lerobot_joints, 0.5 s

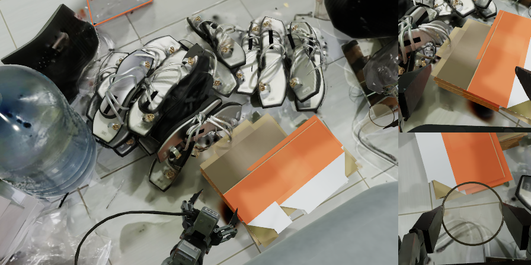R joints -29 -7 -50 81 26 31 -52, 220 -528 254, 4 44 -90, 100 -9 0, 64. L joints 107 -88 -18 -126 32 14 48, 231 -56 267, 45 -71 -54, -84 -54 0, 91. Camera 121 60 1191, 29 -16 -94, -48 -88 0
{"right_j1.pos": -29.5, "right_j2.pos": -7.3, "right_j3.pos": -49.5, "right_j4.pos": 81.3, "right_j5.pos": 26.4, "right_j6.pos": 30.6, "right_j7.pos": -52.4, "right_grip.pos": 63, "left_j1.pos": 107.3, "left_j2.pos": -88.1, "left_j3.pos": -18.2, "left_j4.pos": -126.0, "left_j5.pos": 31.8, "left_j6.pos": 13.6, "left_j7.pos": 48.0, "left_grip.pos": 90}

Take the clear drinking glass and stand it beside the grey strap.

{"right_j1.pos": -34.6, "right_j2.pos": 14.0, "right_j3.pos": -56.4, "right_j4.pos": 58.6, "right_j5.pos": 21.4, "right_j6.pos": 36.8, "right_j7.pos": -40.2, "right_grip.pos": 50, "left_j1.pos": 107.3, "left_j2.pos": -88.1, "left_j3.pos": -18.2, "left_j4.pos": -126.0, "left_j5.pos": 31.8, "left_j6.pos": 13.6, "left_j7.pos": 48.0, "left_grip.pos": 90}
